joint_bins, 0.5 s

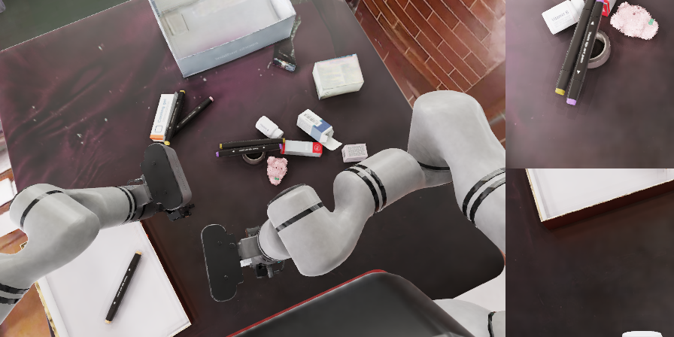R joints 56 110 -138 -110 -128 -91 195, 179 1 81, 1 19 -98, 99 -17 -2, 31. L joints -44 -88 128 91 114 66 -142, 346 87 79, 15 -34 -93, -99 2 -16, 50. Camera 156 1 751, 26 -10 -96, -40 -92 -1

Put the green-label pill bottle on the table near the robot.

110 131 93 136 109 156 129 0 93 94 125 51 104 109 198 220
